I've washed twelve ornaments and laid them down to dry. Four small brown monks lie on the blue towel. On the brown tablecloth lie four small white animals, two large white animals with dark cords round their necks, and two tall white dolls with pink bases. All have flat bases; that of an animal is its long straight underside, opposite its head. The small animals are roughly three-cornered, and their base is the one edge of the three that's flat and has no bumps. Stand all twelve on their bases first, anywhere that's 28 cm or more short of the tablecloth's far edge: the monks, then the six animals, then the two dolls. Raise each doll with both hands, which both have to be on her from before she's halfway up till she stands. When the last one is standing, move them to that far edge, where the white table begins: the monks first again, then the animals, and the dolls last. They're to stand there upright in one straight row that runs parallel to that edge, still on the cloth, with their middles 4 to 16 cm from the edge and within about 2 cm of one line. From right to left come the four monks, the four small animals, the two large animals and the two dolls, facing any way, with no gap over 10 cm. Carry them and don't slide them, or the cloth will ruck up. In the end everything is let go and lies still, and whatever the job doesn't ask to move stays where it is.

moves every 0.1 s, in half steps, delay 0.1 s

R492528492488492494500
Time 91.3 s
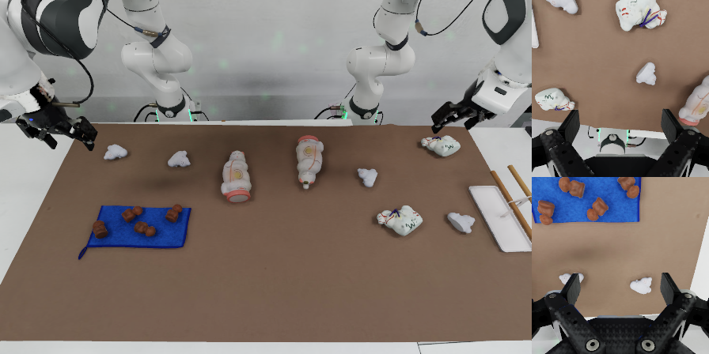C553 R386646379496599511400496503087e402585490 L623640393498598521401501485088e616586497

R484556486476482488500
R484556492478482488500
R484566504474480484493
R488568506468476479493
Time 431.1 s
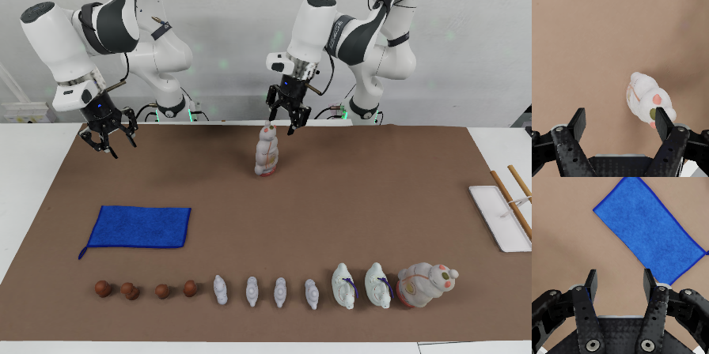C553 R410659389518597483430501429054e400583520 L515663417478596480434500575077e609584519

L493514564500512502500
L495512558500510502500
L499510552500510502500
L501508550500508502500
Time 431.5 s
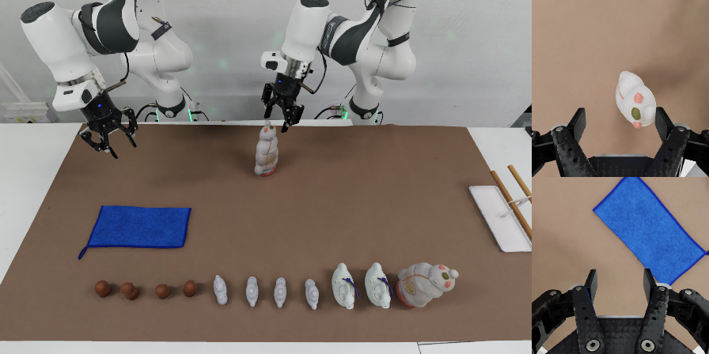C553 R410659389518597483430501429054e400583520 L511665422477596481437500578077e609584520

L503508548500508502500
L503506548498508502500
L503506548498508502500
L505506546500508502500
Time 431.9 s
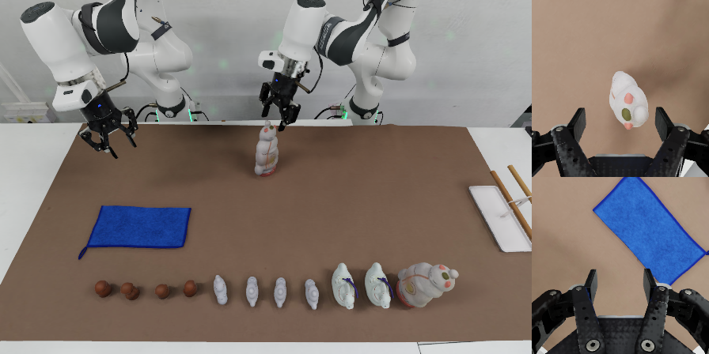C553 R410659389518597483430501429054e400583520 L509666424477595481438500579077e609584520

L511504540
L515502536
L515500532
L515500532
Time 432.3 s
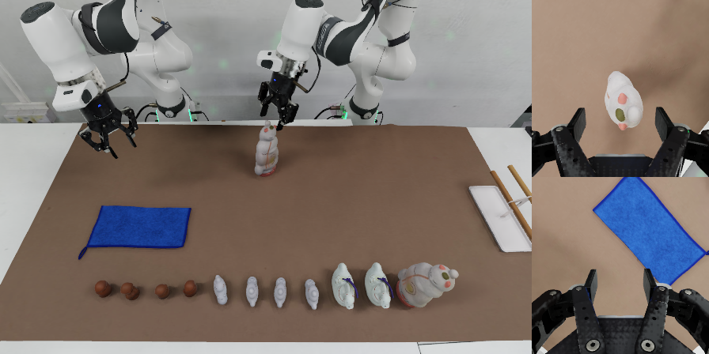C553 R410659389518597483430501429054e400583520 L509666425476595482439500579077e609584520

L515500532
L516498528
L514496522
L510494512
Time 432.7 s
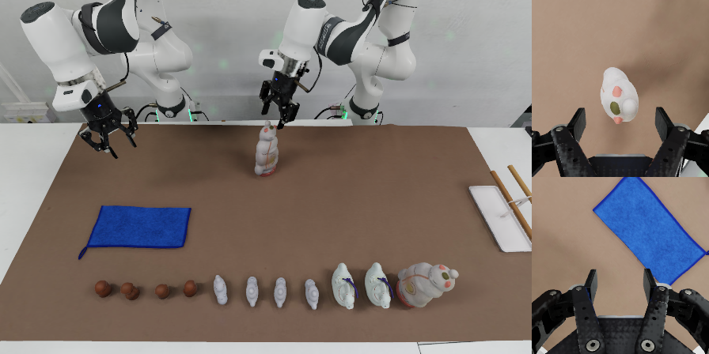C553 R410659389518597483430501429054e400583520 L510667429475595483441499580077e610585522

L504496504
hold
L496502496
L494502496
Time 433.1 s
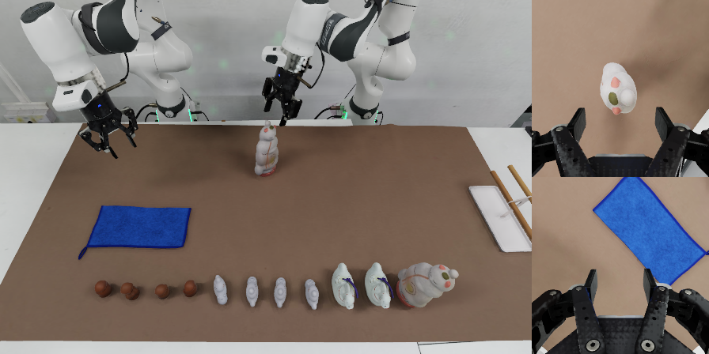C553 R410659389518597483430501429054e400583520 L511666430475595482441500581077e611585526

L494502496
L494502496
L494502496
L494502496
L494502496
L494502496
L494500496
L494498496
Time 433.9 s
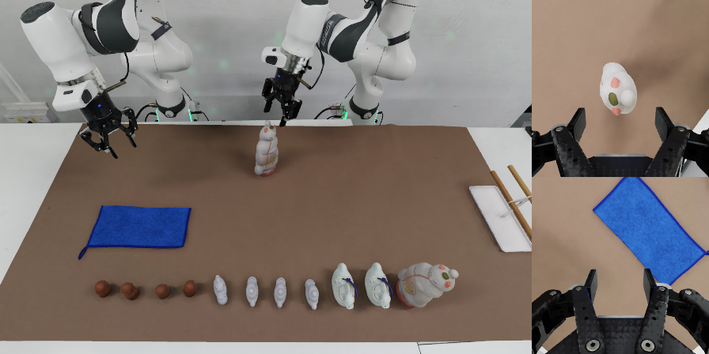C553 R410659389518597483430501429054e400583520 L511667430475595482441500581077e611585525

L496498496
hold
hold
hold
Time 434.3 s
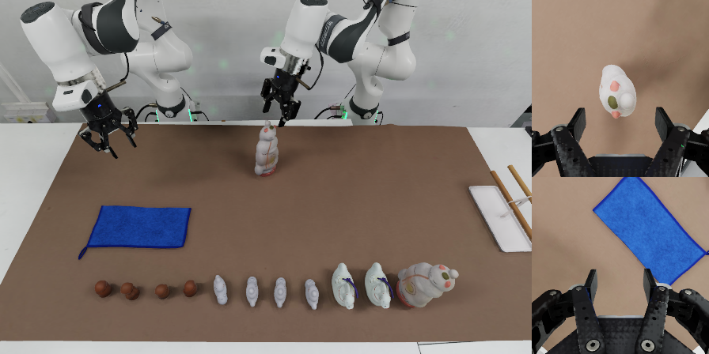C553 R410659389518597483430501429054e400583520 L510666430475595482441499581077e610585524

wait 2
L492526494498496500500
L482552488498492500500
L478570484500490500500
L480580484500488498500
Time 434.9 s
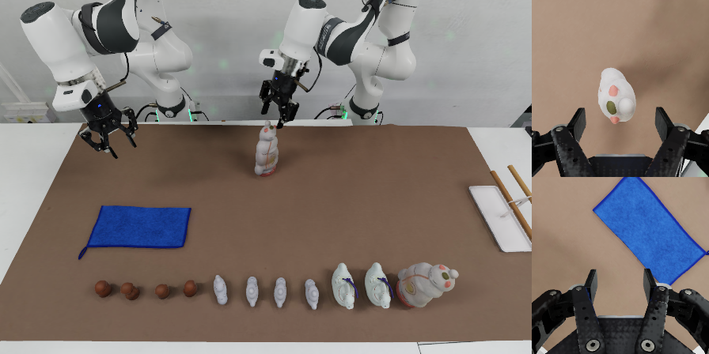C553 R410659389518597483430501429054e400583520 L508669429474595482441499581077e609585523

L488570484500490496500
L492558488498492496500
L498542490496494496500
L502532494496494498500
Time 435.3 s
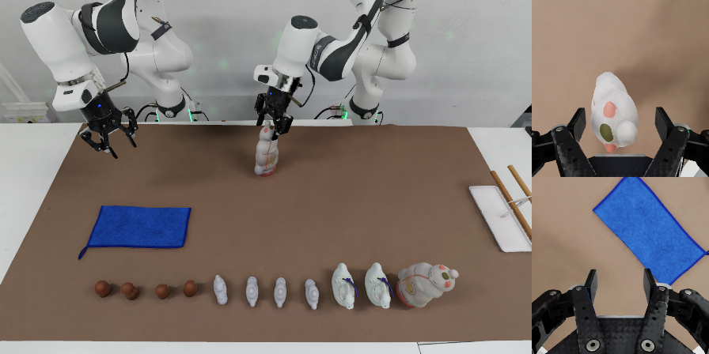C553 R410659389518597483430501429054e400583520 L505679427474595483439498579077e606585516

L506518496496494498500
L510510498496494496500
L510506500496494496500
L510504500496494496500
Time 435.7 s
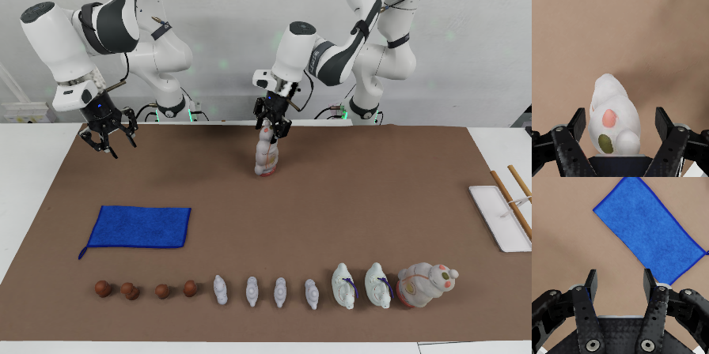C553 R410659389518597483430501429054e400583520 L504682426474595483439497579077e605585514

L510504500496494496460
L510504500496494496460
L510504500496494498460
L508504502498496498460
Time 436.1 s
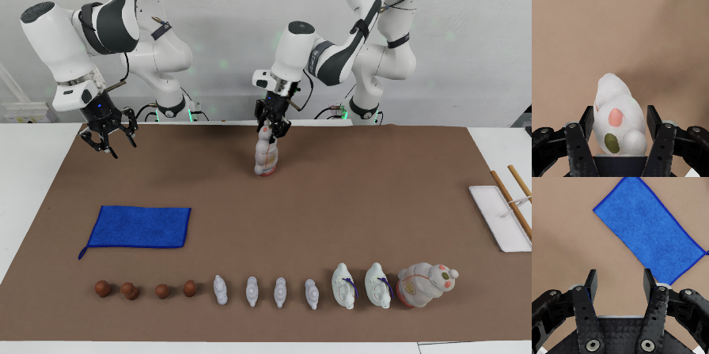C553 R410659389518597483430501429054e400583520 L505682426475595482438499579060e605585514

L508504502498498500460
L508504502498498500460
L508480502498496500460
L508454502500494498490
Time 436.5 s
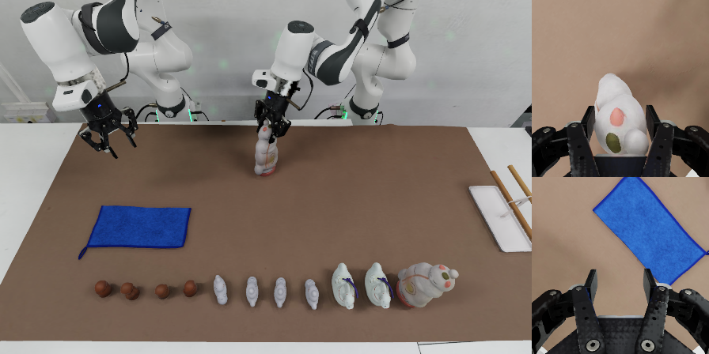C553 R410659389518597483430501429054e400583520 L505682426476595481437499578058e605585514

L530422485500486498490
L551390467498480498490
L557392455496480500490
L555410457496484502490
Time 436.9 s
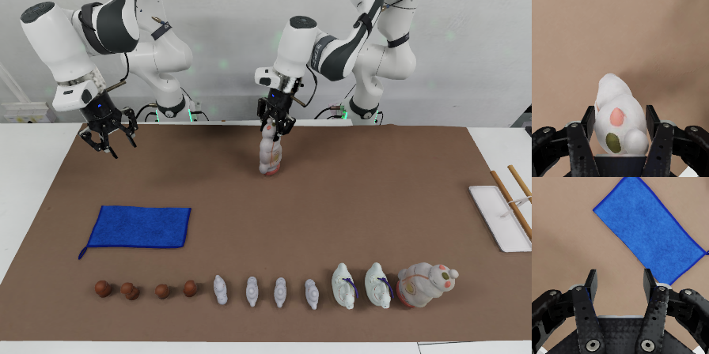C553 R410659389518597483430501429054e400583520 L509677424478596480432499573058e606585517

L545436467498488502490
L534454477500492502490
L524462480
L518464484500496502490
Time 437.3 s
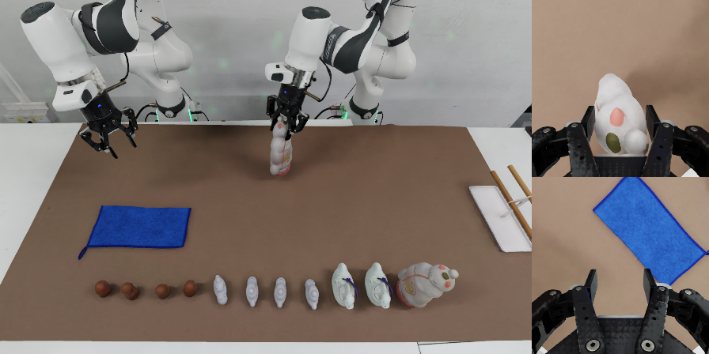C553 R410659389518597483430501429054e400583520 L517671418480595478427500568058e608585520

L516462486
L514462488
L516462488498498502490
L516460488
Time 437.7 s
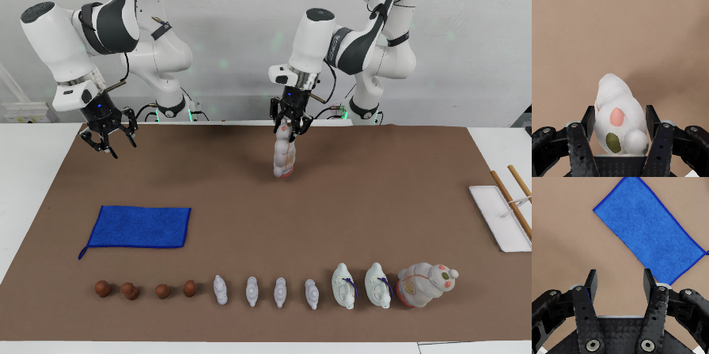C553 R410659389518597483430501429054e400583520 L519671416481596478425500566058e608585520

L514460492
L510462496
L506462498
L504464500
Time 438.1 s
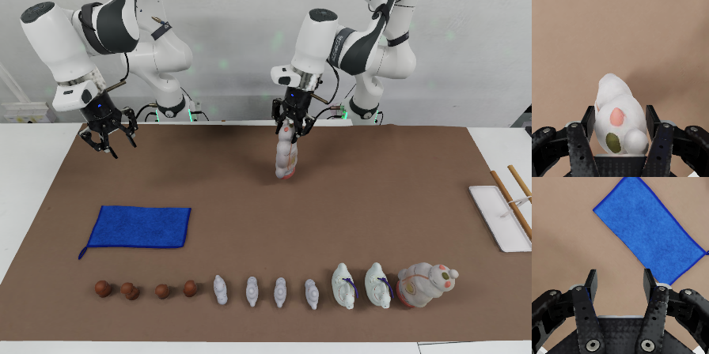C553 R410659389518597483430501429054e400583520 L520671415481595478424500565058e608585520

L504464500
L504464500
L502466500
L500474500
L496486502
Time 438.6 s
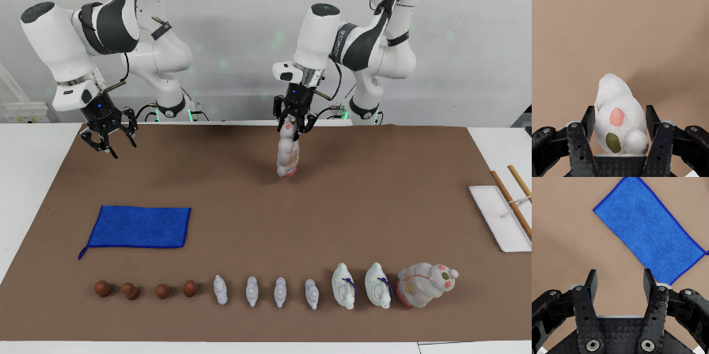C553 R410659389518597483430501429054e400583520 L522667415481595476424501565058e609585521

L494498502
L492506502
L492506502
L494506500
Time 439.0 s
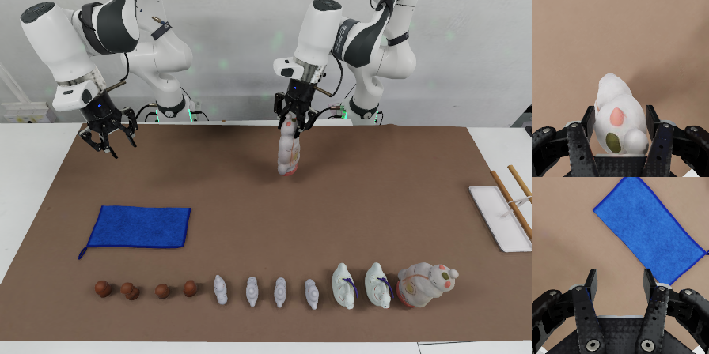C553 R410659389518597483430501429054e400583520 L522665415481595476425501566058e609585522

L494508500
L494508498
L494508498
L494506498
L496502498
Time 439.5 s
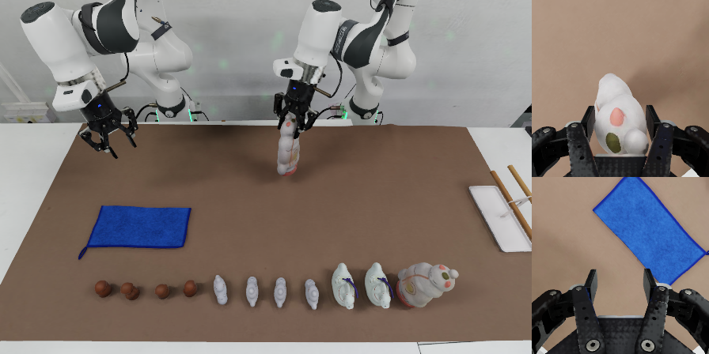C553 R410659389518597483430501429054e400583520 L522666415480595477425501566058e609585522

L496498498
L496496498
L496496498
L496496498
hold
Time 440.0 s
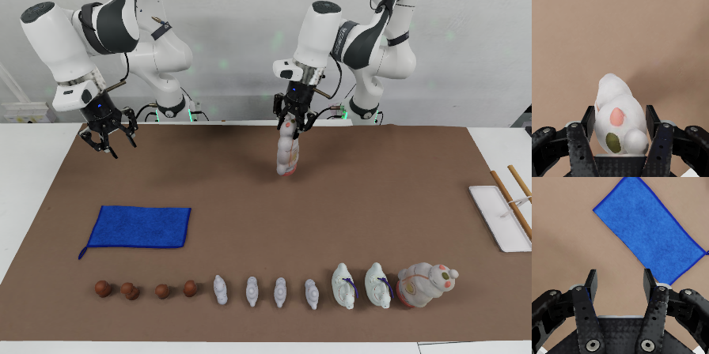C553 R410659389518597483430501429054e400583520 L521666415480595477425500566058e609585521

hold
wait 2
L524502482500494500490
L549502463500488500490
L571502447500484500490
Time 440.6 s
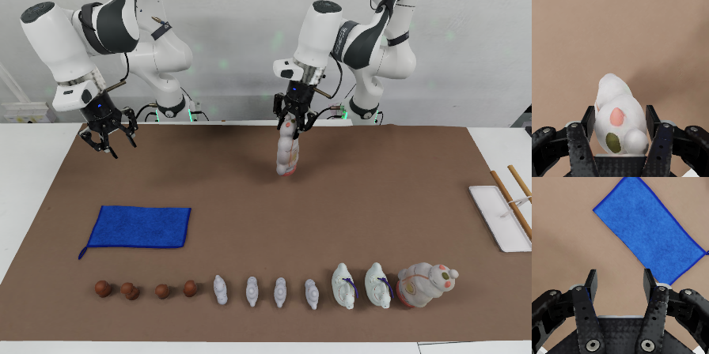C553 R410659389518597483430501429054e400583520 L522666414480595477424500565058e609585521

L567504453500486500490
L571508453500486498490
L575510453500486498490
L581512449498484496490
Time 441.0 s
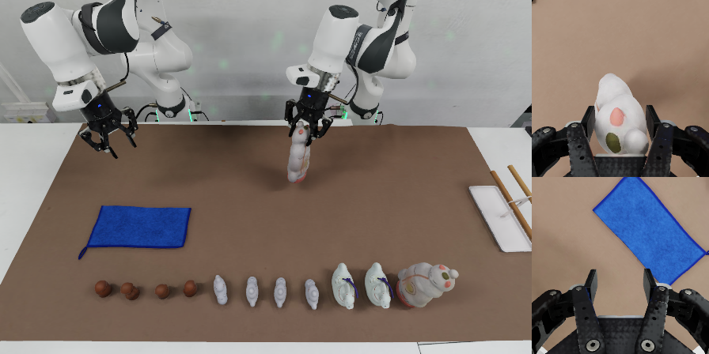C553 R410659389518597483430501429054e400583520 L531665406480595476420498559058e610584520

L571512457498488496490
L573512455498488496490
L575510453498486496490
L583510447498484494490
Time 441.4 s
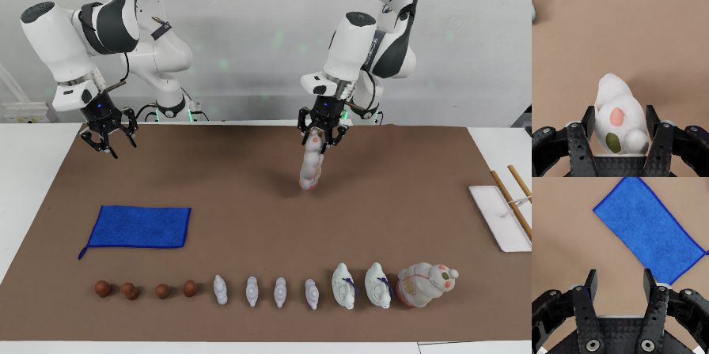C553 R410659389518597483430501429054e400583520 L541666399481595475416497554058e610584519

L573510455498488494490
L575508453498488494490
L575506449496486494490
L583506441496484494490
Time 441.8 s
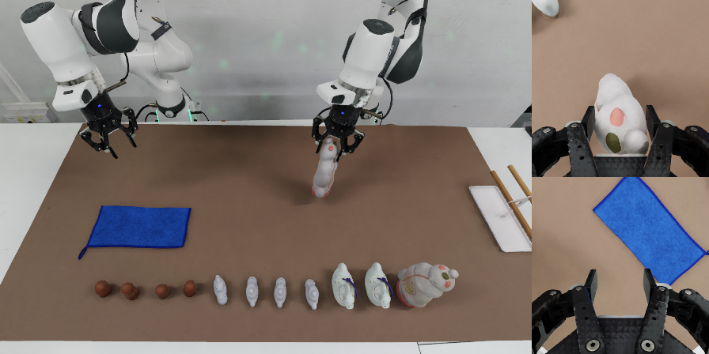C553 R410659389518597483430501429054e400583520 L551667393483595474412497547058e610584517

L571504449498488494490
L571504447498488494490
L573504445498486492490
L581504439498486492490
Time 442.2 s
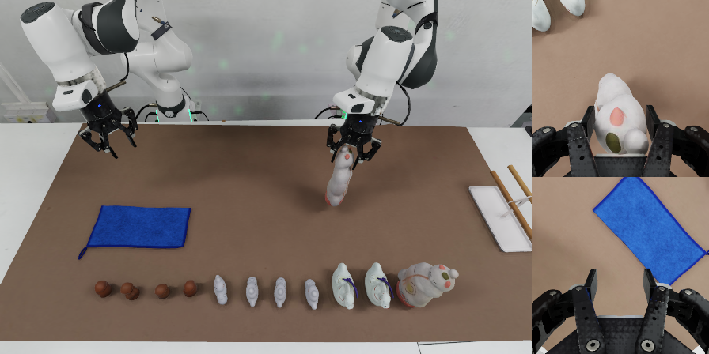C553 R410659389518597483430501429054e400583520 L561668386484595473409497541058e611584514

L569504449498488494490
L571504447500486494490
L573504445500486494490
L581502439500484494490
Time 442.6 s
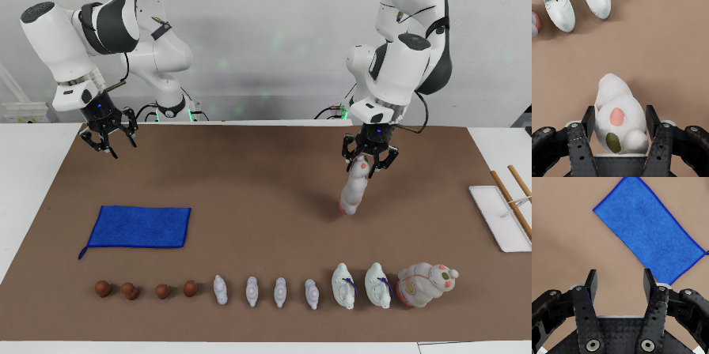C553 R410659389518597483430501429054e400583520 L571668378487595472406497534058e611584510

L569502449500486494490
L571504449500486492490
L573504447500486492490
L581504443500484494490
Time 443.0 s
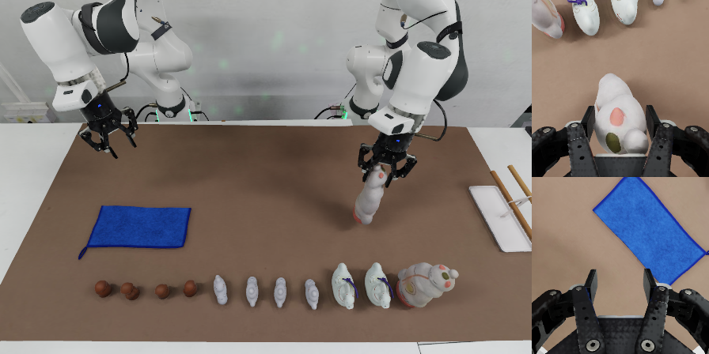C553 R410659389518597483430501429054e400583520 L580669371489595471404497528058e611585505

L569502451500484494490
L571502449500484494490
L573502447500484494490
L579502443500482494490
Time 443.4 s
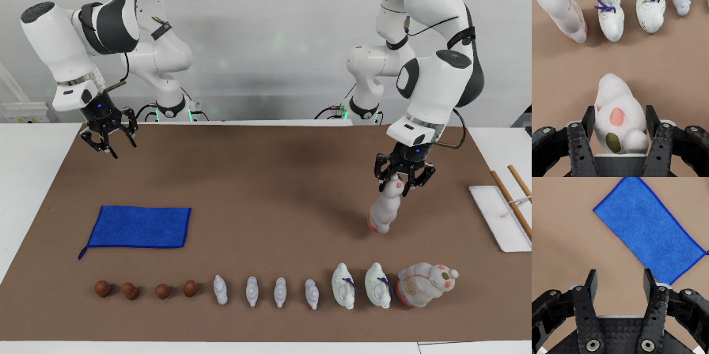C553 R410659389518597483430501429054e400583520 L590669363491595470402497522058e612585499

L569502453500484494490
L571504451502482494490
L573504447502482494490
L579504443502480494490
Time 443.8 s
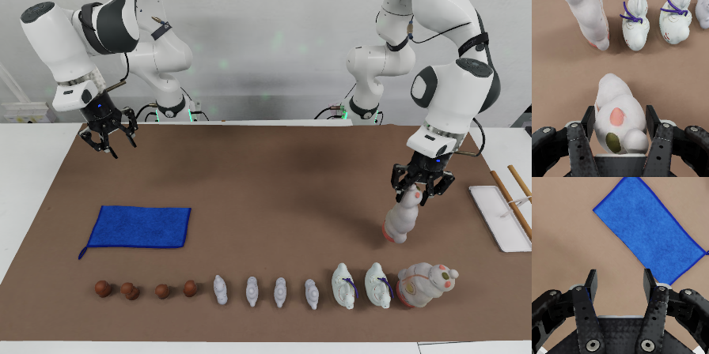C553 R410659389518597483430501429054e400583520 L600670356493595469401498516058e613587494

L569502453502482494490
L571504453504480496490
L573502451504480496490
L581502447504478496490
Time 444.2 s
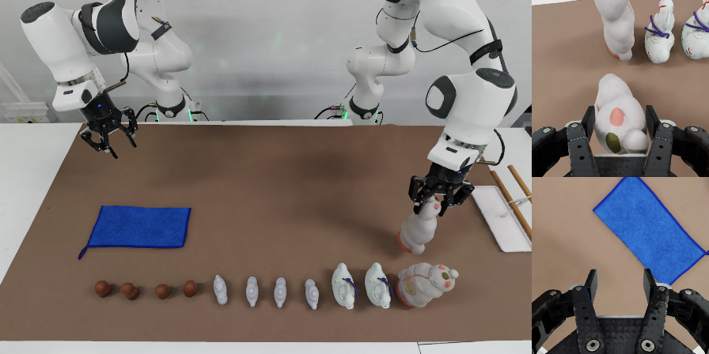C553 R410659389518597483430501429054e400583520 L610670348495595468400498509058e615588487

L569502455504480496490
L567504449504486496490
L565506443504490496490
L569506435504492496490
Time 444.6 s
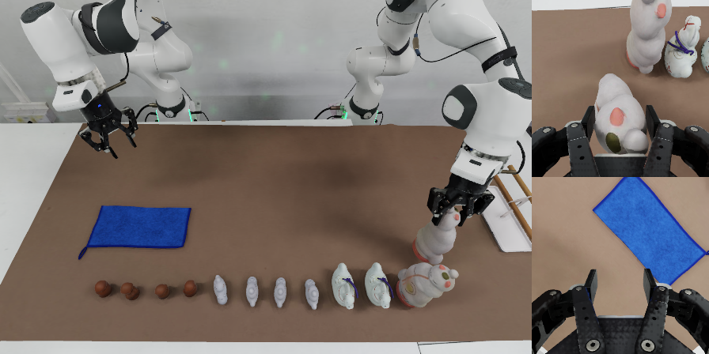C553 R410659389518597483430501429054e400583520 L620671341497595468400498502058e616591480

L559504445504496496490
L545508433504498496490
L531512423
L523514412
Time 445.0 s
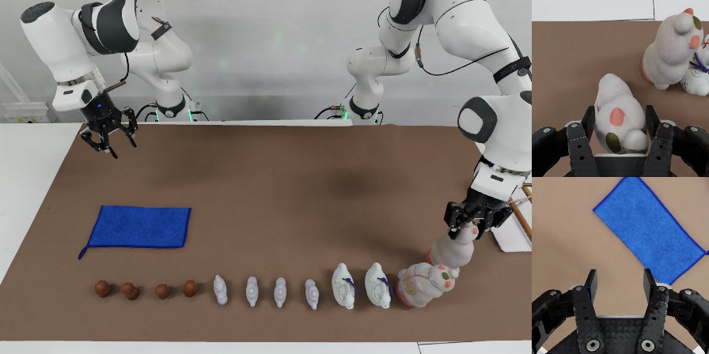C553 R410659389518597483430501429054e400583520 L627672332499595468400498500058e618596471

L519514426
L517522432
L517524442
L515524450
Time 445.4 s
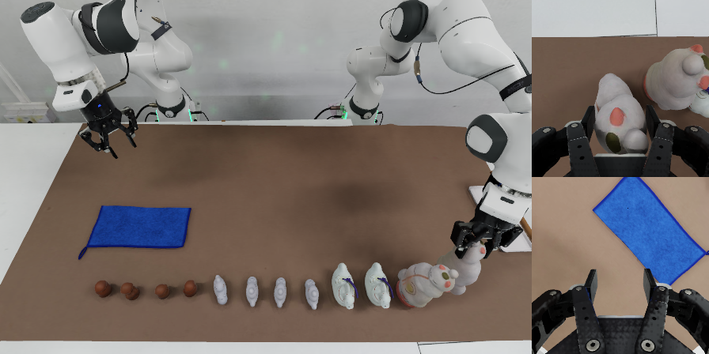C553 R410659389518597483430501429054e400583520 L628675321499595468400498500058e619603461

L515520458
L512520474
L512520486
L512518498
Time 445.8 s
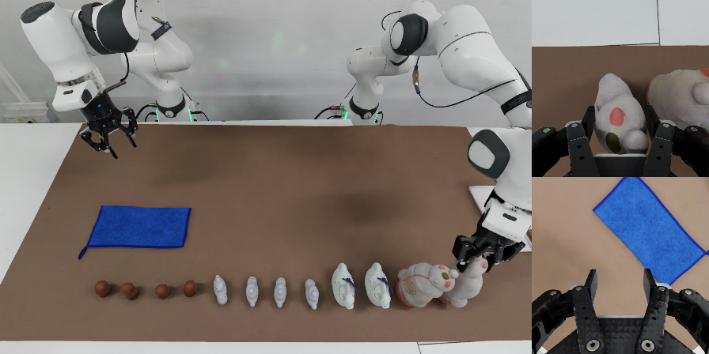C553 R410659389518597483430501429054e400583520 L628679315499595468400498500058e619608455

L512516502
L510516502
L510514502
L512514502
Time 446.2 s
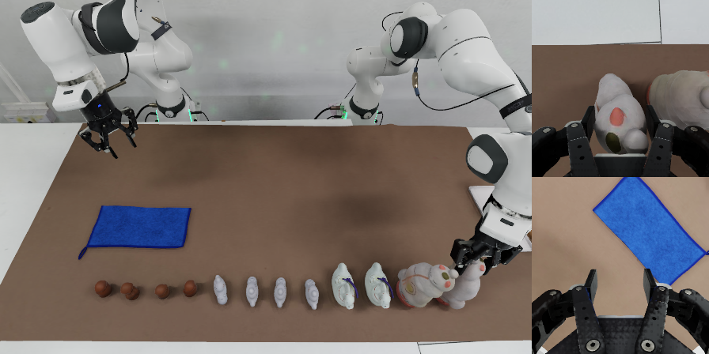C553 R410659389518597483430501429054e400583520 L628681315498595469400498500058e619610454

L512516502
L510514504
L510514504
L510514504
L510514504
L510514504
L510514504
L510514504
L510514506
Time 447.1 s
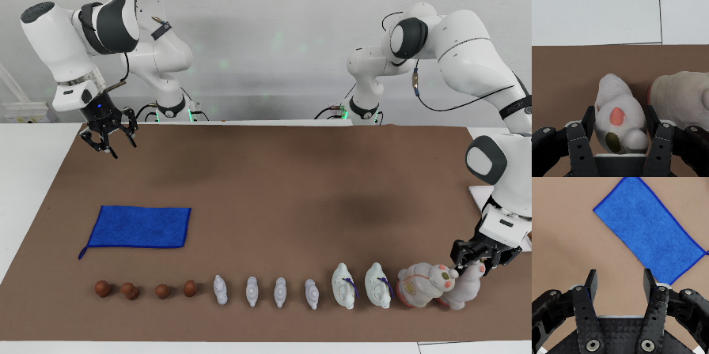C553 R410659389518597483430501429054e400583520 L628681314499595469400499500058e619610454

L510514506
L510514506
L508514508
L506514508
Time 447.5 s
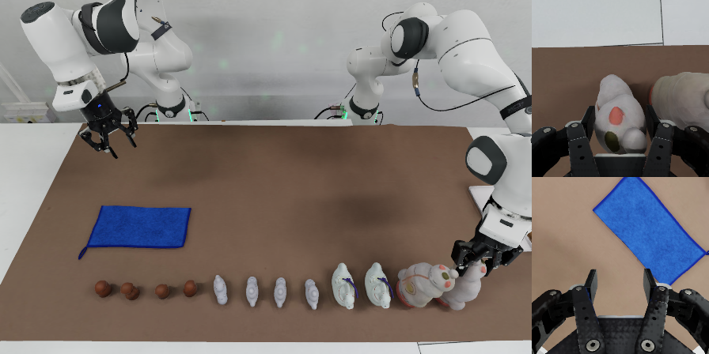C553 R410659389518597483430501429054e400583520 L629681314499595468400500501058e620610454

L504508508502498500519
L502500508502498500519
L502498508502498500519
L500494506502498500514
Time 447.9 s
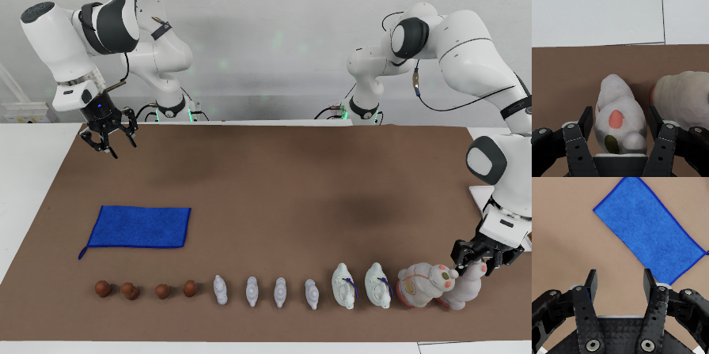C553 R410659389518597483430501429054e400583520 L630682314500595469400500501069e620610454

L496468508
L494444512
L492408522
L491378532
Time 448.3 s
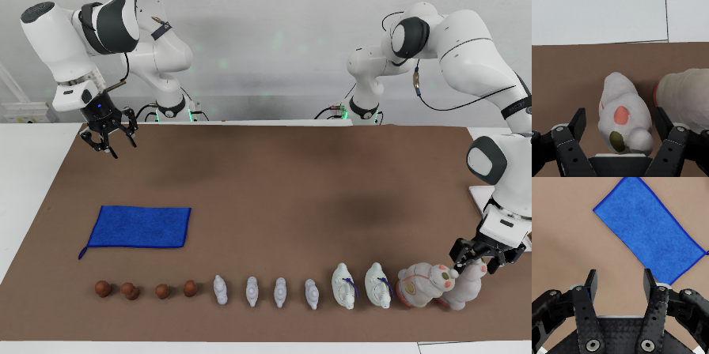C553 R410659389518597483430501429054e400583520 L631681315501595469400501501077e620609455

L487352552
L485340568
L474356598
L464376621504498502500
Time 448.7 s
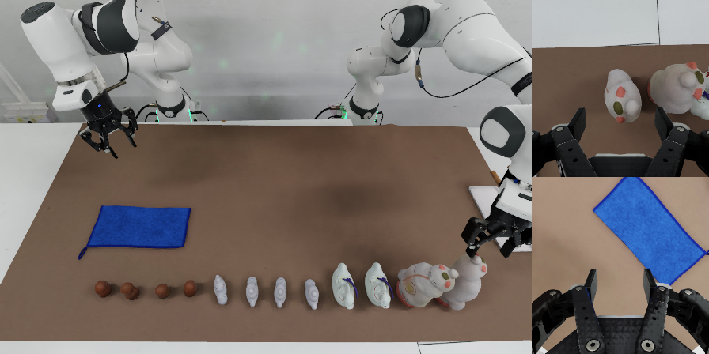C553 R410659389518597483430501429054e400583520 L630663320501595468400501501077e619603461

L458418631506498502500
L454450633506496504500
L456470629506496504500
L462482603506496502500
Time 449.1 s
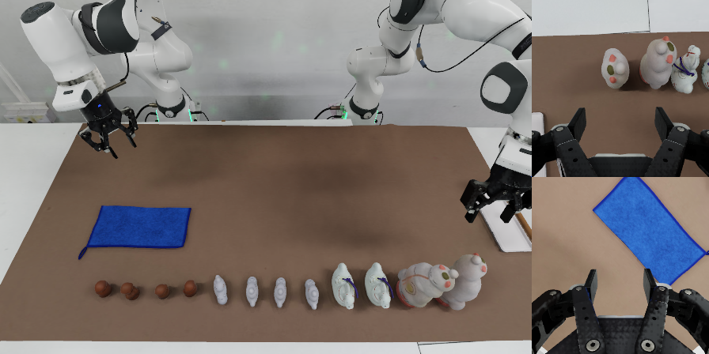C553 R410659389518597483430501429054e400583520 L627650335501595470400501501077e618594474

L464486599
L462486599
L460486605
L464484591
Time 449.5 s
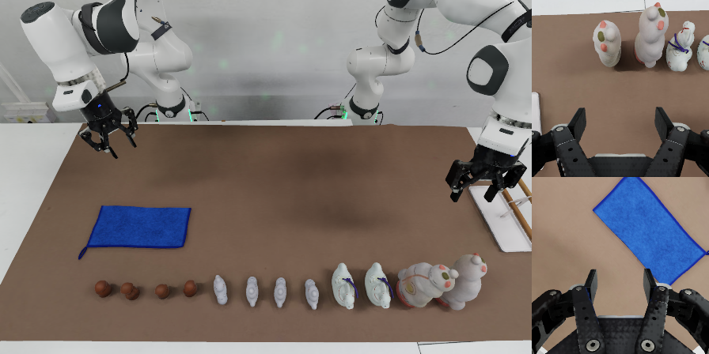C553 R410659389518597483430501429054e400583520 L623650347501596472400501501077e616589486

L464484595
L464484599500496504500
L462488607
L466486589
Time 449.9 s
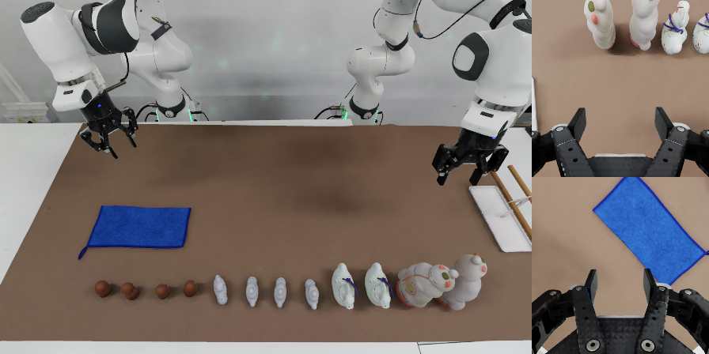C553 R410659389518597483430501429054e400583520 L619650359501596473400502501077e615586497

L464492591
L462498595
L460504599500496504500
L465500587
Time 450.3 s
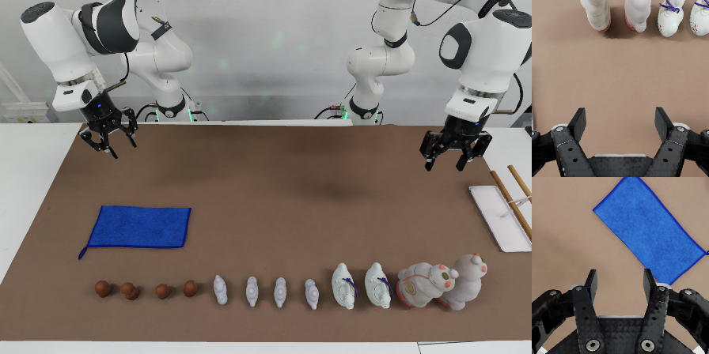C553 R410659389518597483430501429054e400583520 L616652371501597474400502501077e614584508

L469504575
L473506564496496504500
L475508556496496504500
L475506550498496504500
